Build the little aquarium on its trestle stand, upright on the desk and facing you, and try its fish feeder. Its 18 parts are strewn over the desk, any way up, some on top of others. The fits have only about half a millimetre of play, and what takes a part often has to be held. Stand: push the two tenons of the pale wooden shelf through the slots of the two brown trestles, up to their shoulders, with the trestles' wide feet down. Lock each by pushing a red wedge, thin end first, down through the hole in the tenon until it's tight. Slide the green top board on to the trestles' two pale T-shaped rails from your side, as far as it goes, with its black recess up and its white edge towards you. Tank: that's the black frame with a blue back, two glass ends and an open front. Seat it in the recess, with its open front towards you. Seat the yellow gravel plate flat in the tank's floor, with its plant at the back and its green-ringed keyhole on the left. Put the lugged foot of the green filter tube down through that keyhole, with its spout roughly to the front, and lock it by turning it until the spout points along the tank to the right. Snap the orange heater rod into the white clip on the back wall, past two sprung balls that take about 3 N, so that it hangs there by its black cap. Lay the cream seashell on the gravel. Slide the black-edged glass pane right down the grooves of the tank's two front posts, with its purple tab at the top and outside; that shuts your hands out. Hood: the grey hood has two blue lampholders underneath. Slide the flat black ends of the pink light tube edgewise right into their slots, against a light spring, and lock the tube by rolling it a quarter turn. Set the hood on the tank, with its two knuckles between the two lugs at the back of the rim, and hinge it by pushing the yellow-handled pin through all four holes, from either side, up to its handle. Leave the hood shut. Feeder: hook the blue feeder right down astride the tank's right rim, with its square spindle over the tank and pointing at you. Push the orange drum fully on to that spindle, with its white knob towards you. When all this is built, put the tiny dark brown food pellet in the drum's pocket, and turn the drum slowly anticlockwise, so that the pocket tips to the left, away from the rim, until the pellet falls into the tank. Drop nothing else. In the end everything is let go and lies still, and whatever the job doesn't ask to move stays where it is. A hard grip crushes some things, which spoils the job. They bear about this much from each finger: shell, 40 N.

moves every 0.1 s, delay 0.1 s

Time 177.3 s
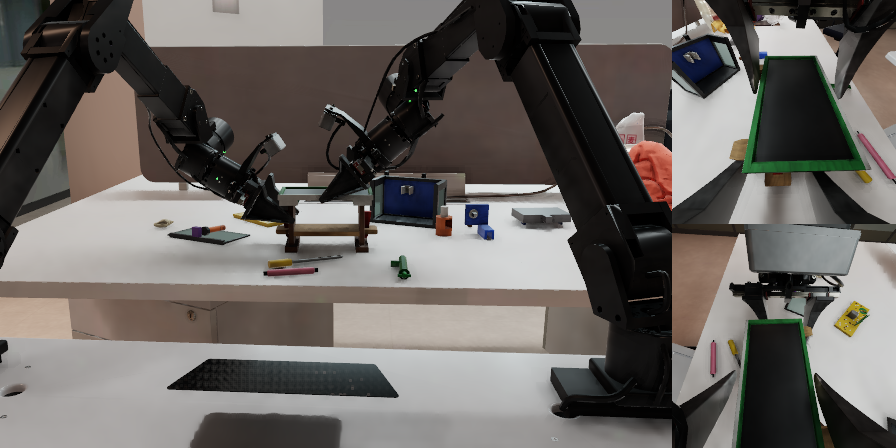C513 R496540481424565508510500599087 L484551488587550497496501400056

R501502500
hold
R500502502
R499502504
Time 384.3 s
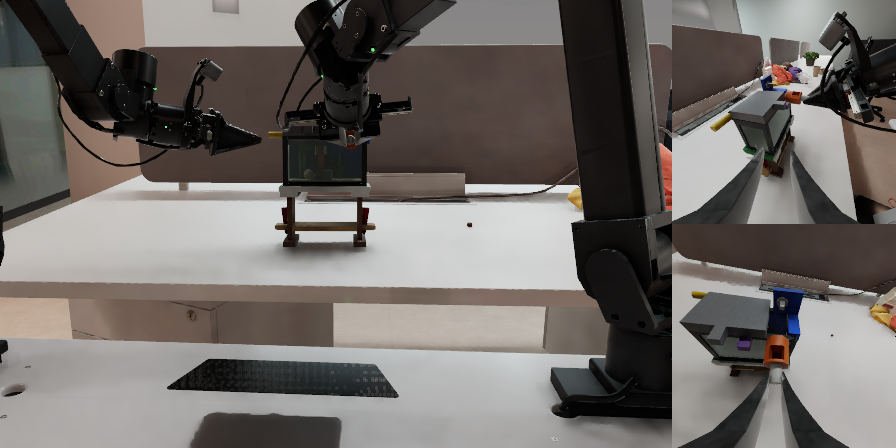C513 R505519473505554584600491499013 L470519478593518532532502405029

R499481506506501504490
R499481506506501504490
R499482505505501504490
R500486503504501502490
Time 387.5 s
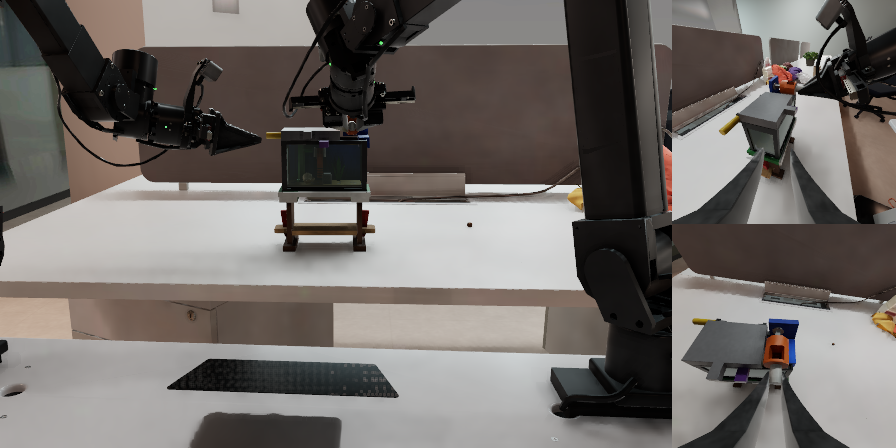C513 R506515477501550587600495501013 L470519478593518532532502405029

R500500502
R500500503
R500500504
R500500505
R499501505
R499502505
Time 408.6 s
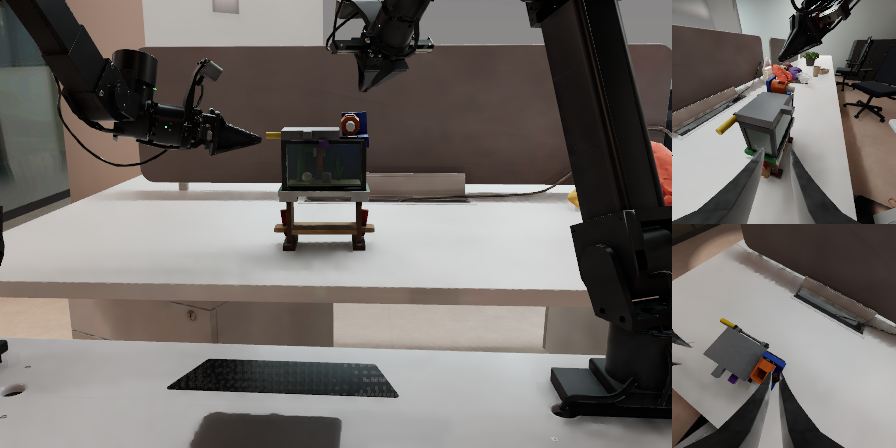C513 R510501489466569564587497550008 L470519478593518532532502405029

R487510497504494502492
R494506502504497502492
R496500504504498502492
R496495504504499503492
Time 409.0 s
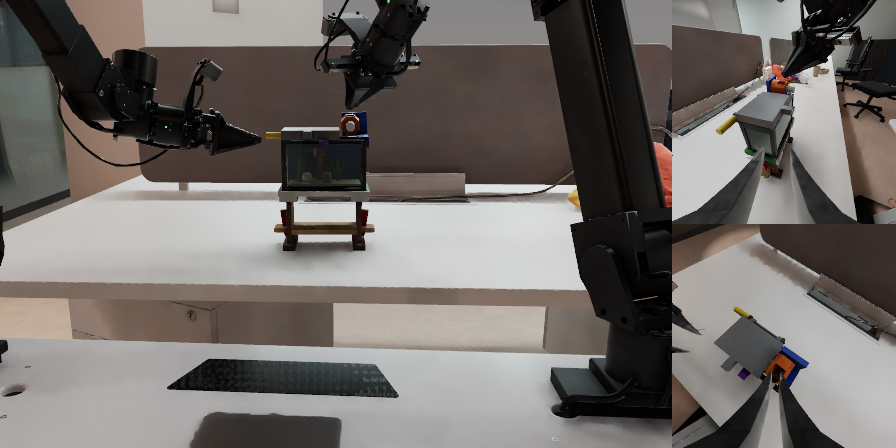C513 R506507486462569561583496556008 L470519478593518532532502405029

R496495503503499503492
R497493503503499502492
R497492502503499502492
R497492502503499502492
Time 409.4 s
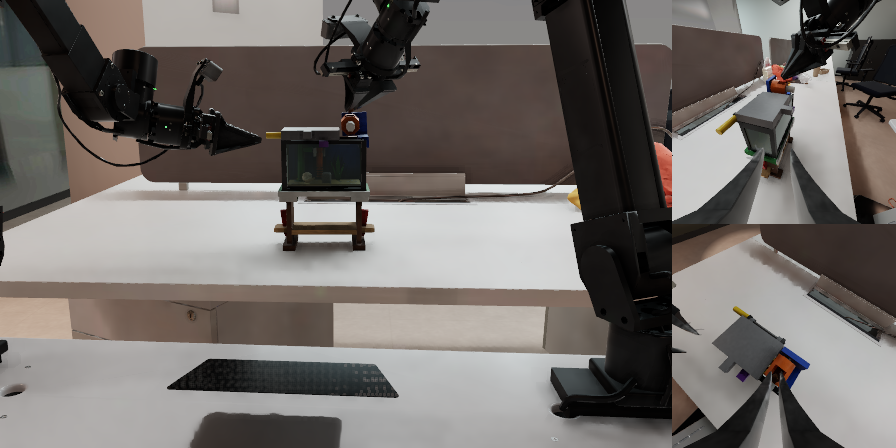C513 R505508487461569562583496556008 L470519478593518532532502405029

R497492503503499502492
R497491503503499502492
R497493502502499502492
R498494501
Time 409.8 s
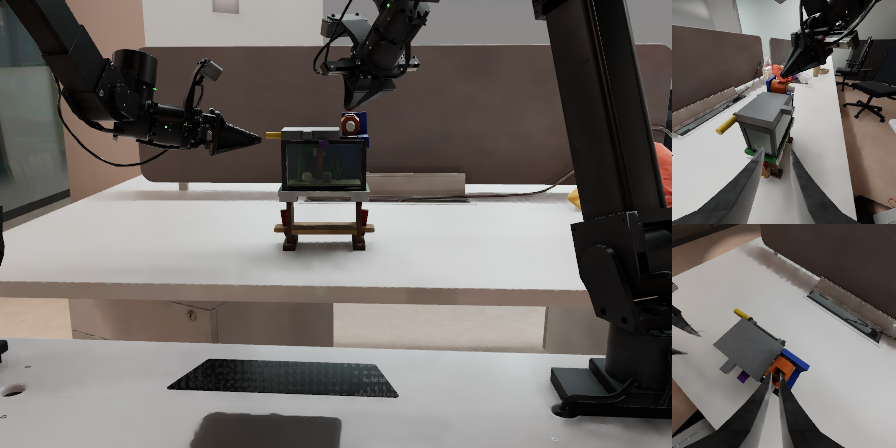C513 R505507487460567562582496557008 L470519478593518532532502405029

R499497501
hold
hold
hold
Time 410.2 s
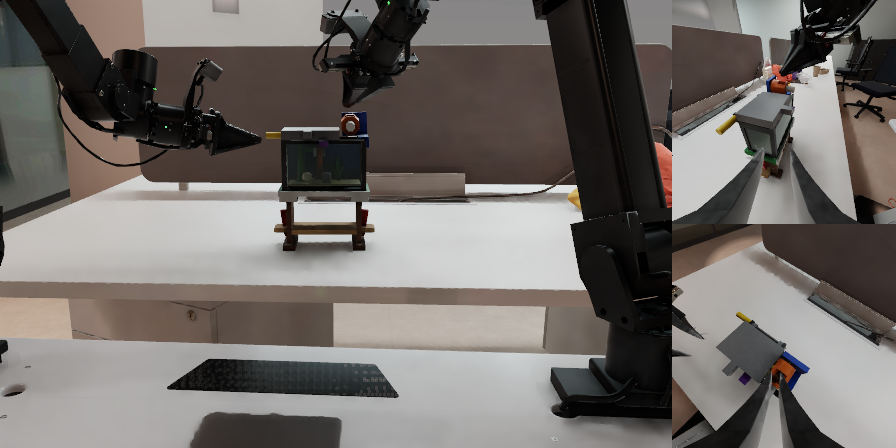C513 R505506487459566563582497557008 L470519478593518532532502405029

hold
R501502500
R501505500
R501507500
R501508500
R501508500
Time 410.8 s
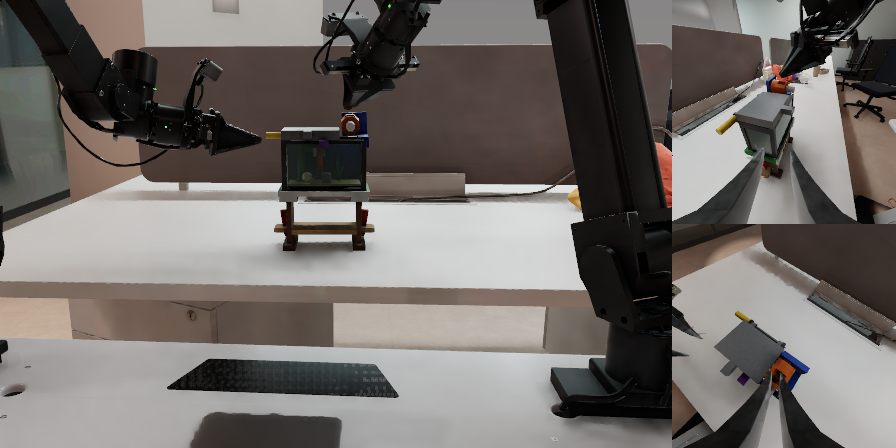C513 R505507487459566563582497557008 L470519478593518532532502405029

R501508500
R501506500
R501503500
R501502499
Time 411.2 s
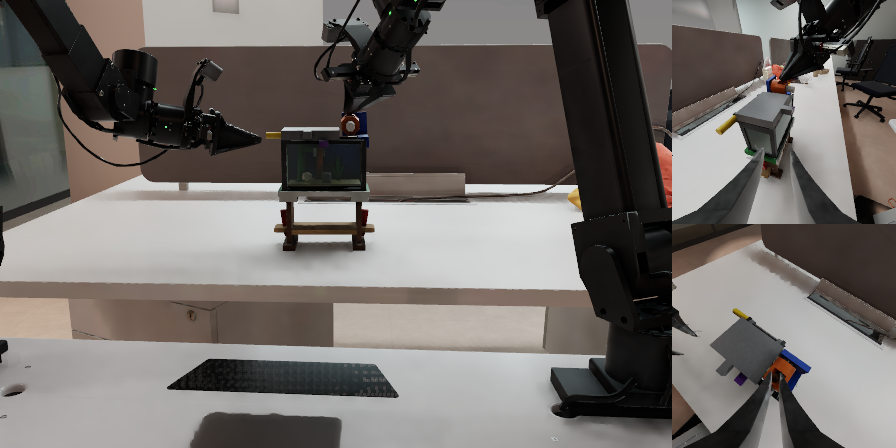C513 R505509488459566563582497557008 L470519478593518532532502405029

R501502499
R500502499
R500502499
R500502500
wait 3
R500501500500500500514
R500501500500500500506
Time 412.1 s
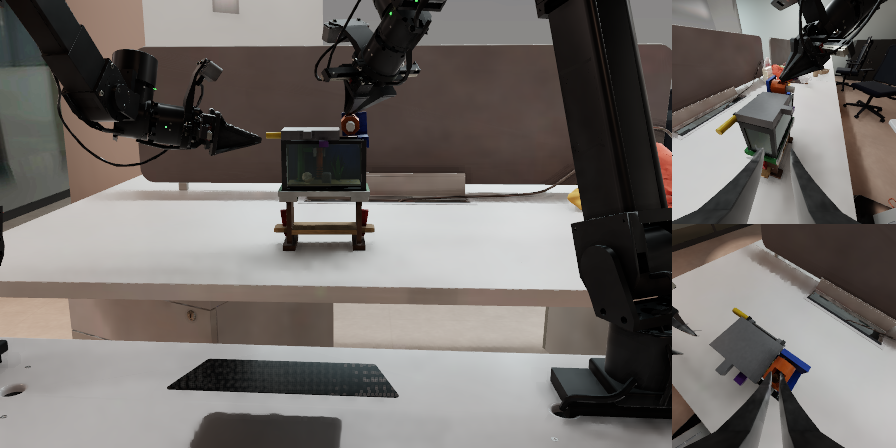C513 R505509487459566563582497557010 L470519478593518532532502405029

hold
hold
hold
hold
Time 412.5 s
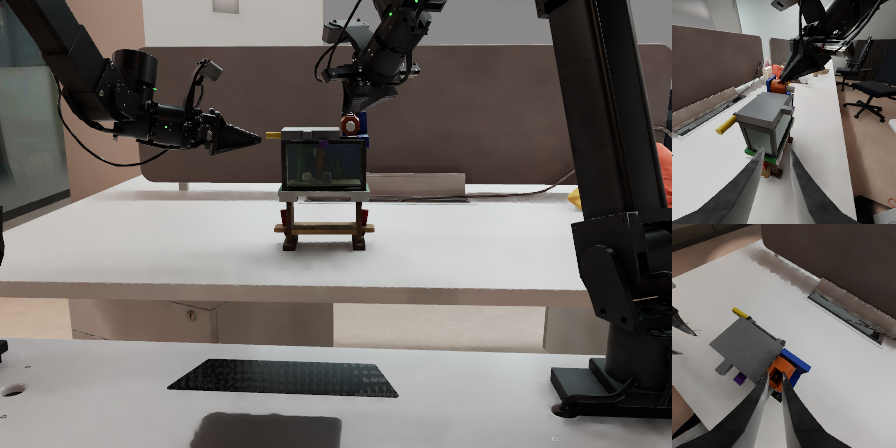C513 R505509487459566563582497557015 L470519478593518532532502405029

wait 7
R501493495
R502485491
R503474485504507504500
R504466481508513507500
R502466481515524517505
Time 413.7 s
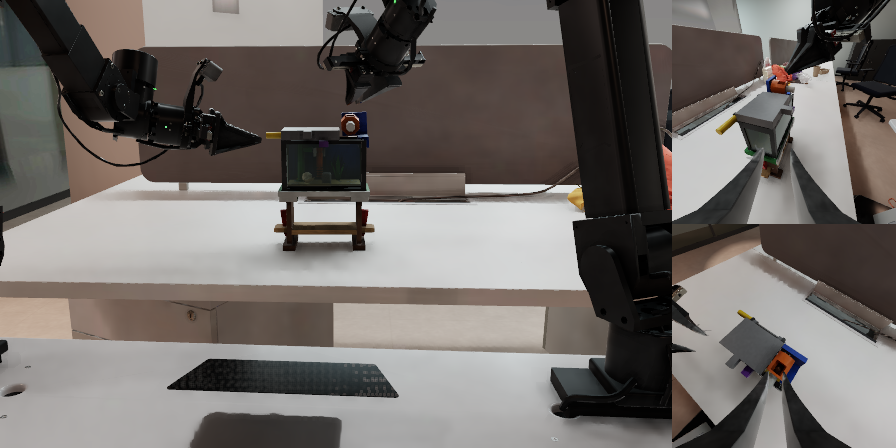C513 R506503483460564566584497553015 L470519478593518532532502405029

R501470483519531525505
R500488486521533534508
R500502487522532540505
R501520489520528542500
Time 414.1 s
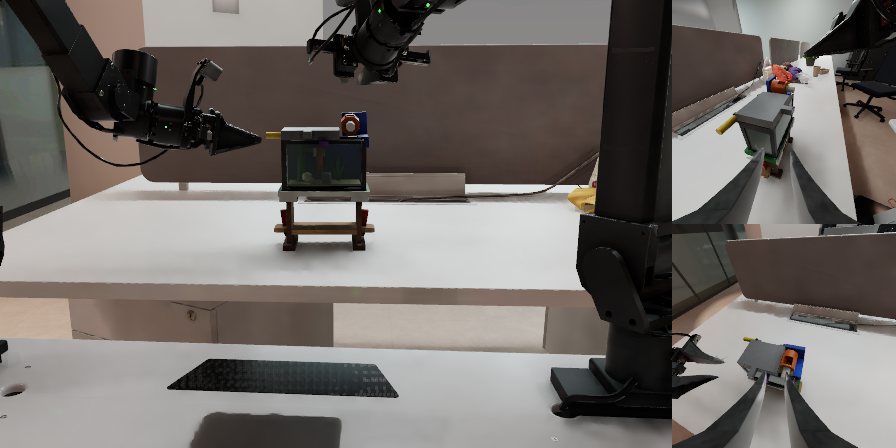C513 R506500473474532591596520520023 L470519478593518532532502405029

R503526491519525542500
R502524497516519537500
R503520500513516532500
R502509508510512523500
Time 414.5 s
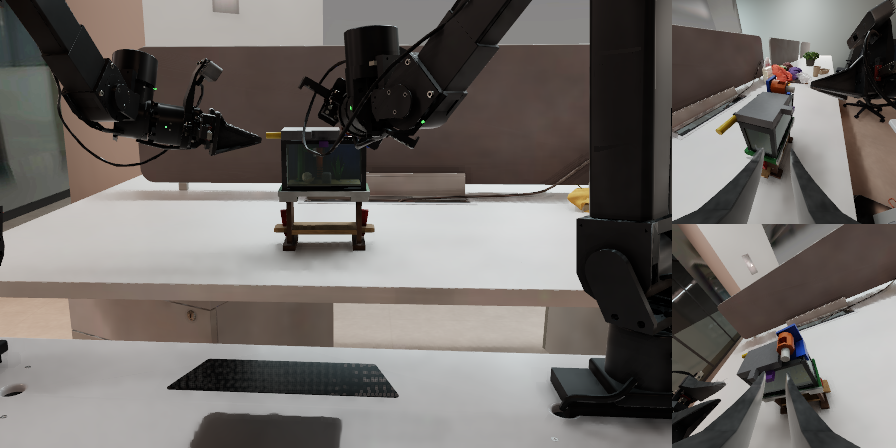C513 R506513471490506599582557504023 L470519478593518532532502405029

R503505514506509515500
R502500513503505507500
R502499511501504503500
R501500507501503501500
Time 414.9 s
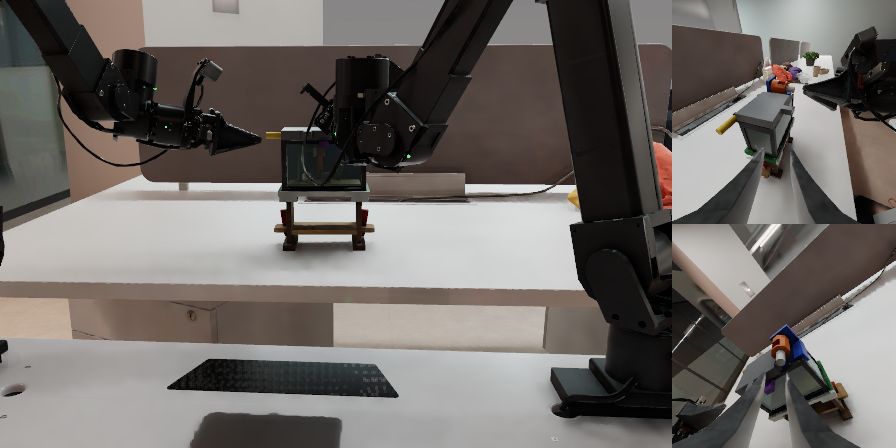C513 R506514474497500600574567502023 L470519478593518532532502405029

R501502505
R501502503
R501501502
R501501501
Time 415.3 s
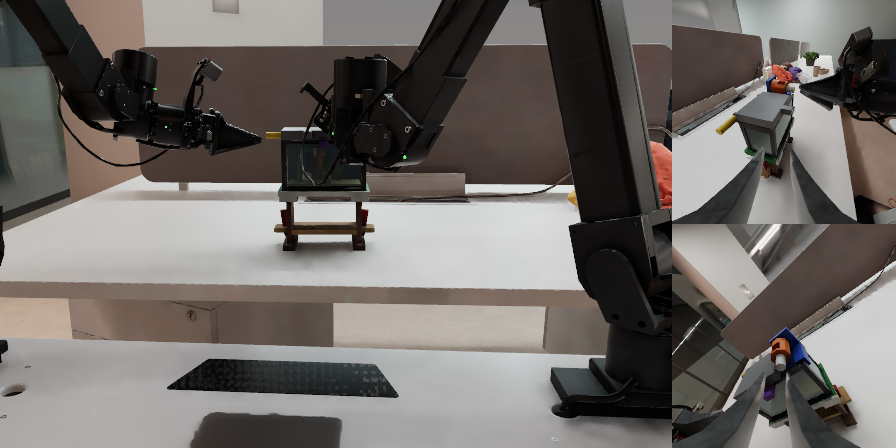C513 R506514475498499600574567502023 L470519478593518532532502405029

R501502501
R501501501
hold
hold
hold
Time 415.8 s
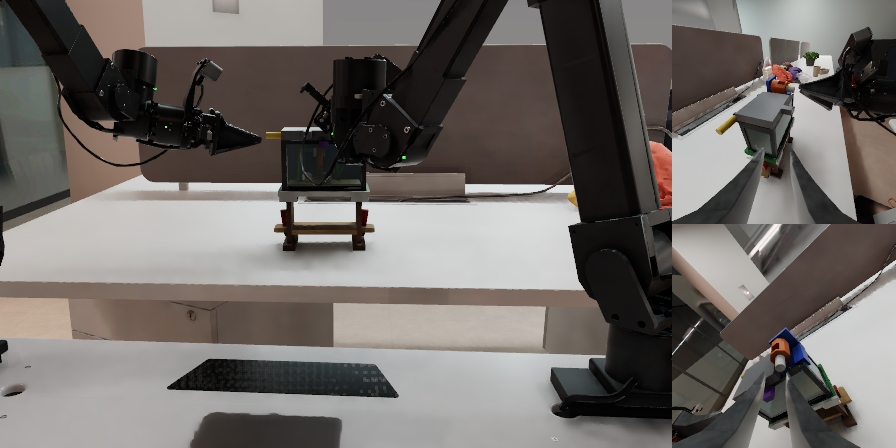C513 R506514476499499600574567501023 L470519478593518532532502405029

hold
R501501506
R502501510
R502502510
R499502508
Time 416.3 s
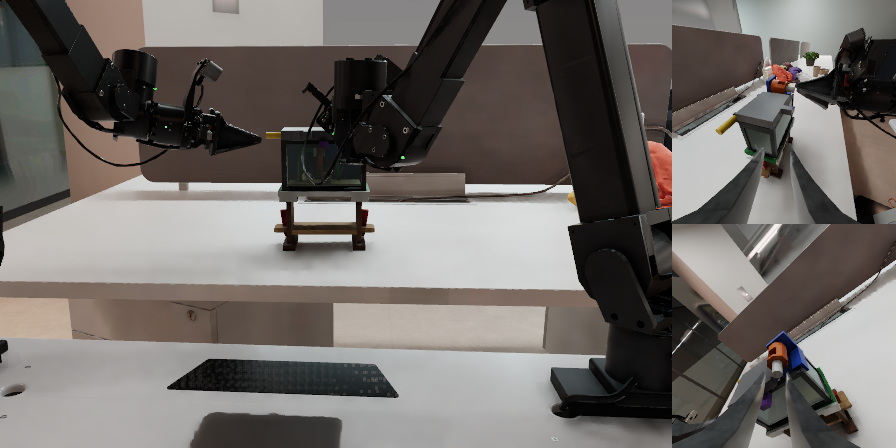C513 R507514479501499600574567500023 L470519478593518532532502405029

R498502507
R498501508
R498501506
R498501505
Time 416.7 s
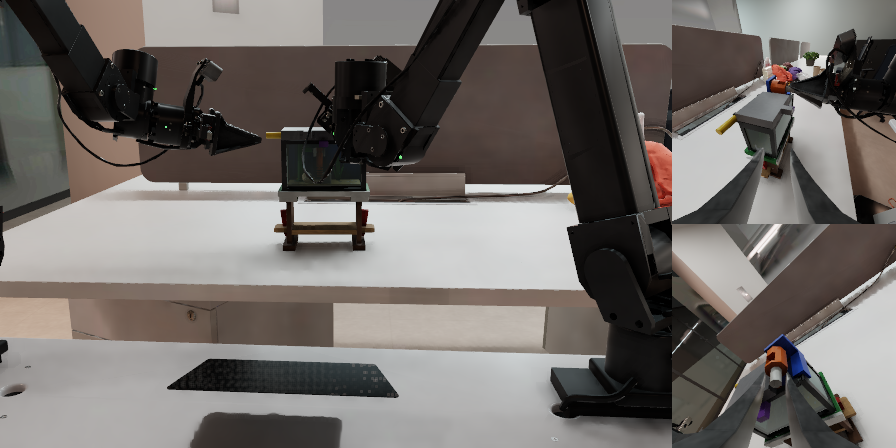C513 R507514481500499600574567500023 L470519478593518532532502405029

R498502505
R499502504
R499501502
R498501501
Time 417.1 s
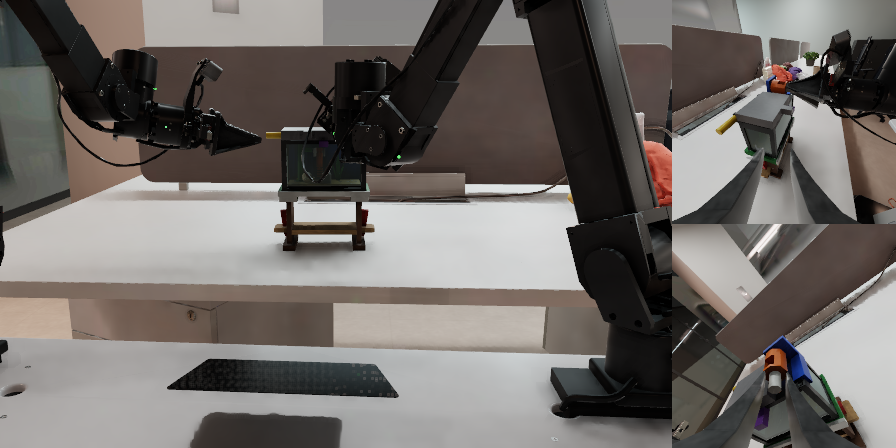C513 R507514483500499600574567500023 L470519478593518532532502405029

R498501501
hold
hold
hold
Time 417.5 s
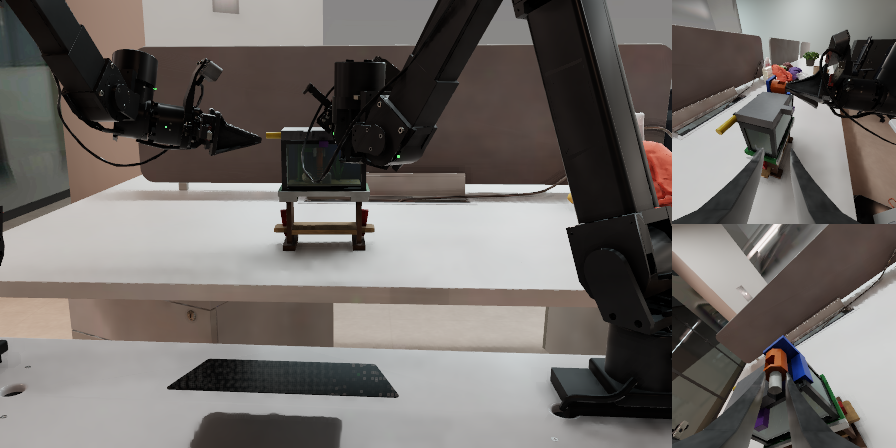C513 R507514483500499600574567501023 L470519478593518532532502405029

hold
hold
R500500500500500500494
R500499500500501500494
R500499500500501500479
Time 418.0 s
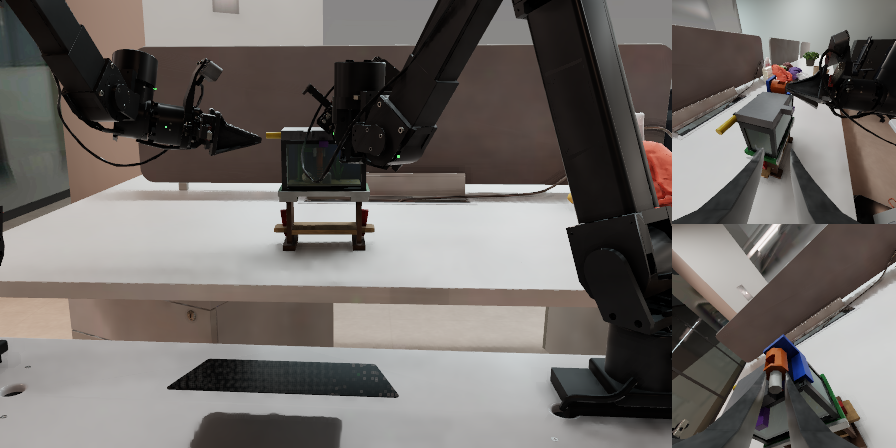C513 R507514483499500600574567501018 L470519478593518532532502405029

R500500500500500500482
R500500499500500500487
R499500499500500500487
R500500499500500500488
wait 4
R500500500500500493490
R500500500500500486490
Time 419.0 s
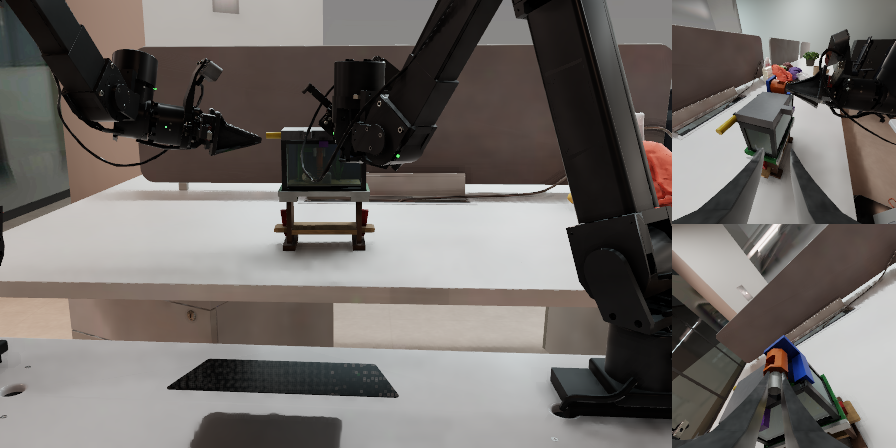C513 R507514483499499600575566501013 L470519478593518532532502405029

R500500500500500481490
R500500500500500480490
R500500500500500480490
R500500500500500479490
